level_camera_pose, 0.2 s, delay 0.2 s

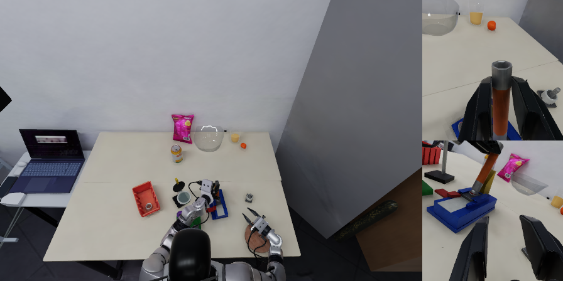R 188 993 400, -68 3 74, 69 -32 65, 31. L 42 944 520, 49 27 83, 87 -24 -43, 18. Camera 1089, 1 76 65, 100 -2 0
R547748350432503574569468565031 L510736380549527583587476457018

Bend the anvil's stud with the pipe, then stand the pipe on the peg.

R547748350432503574569468565032 L510737383549536579586468461000
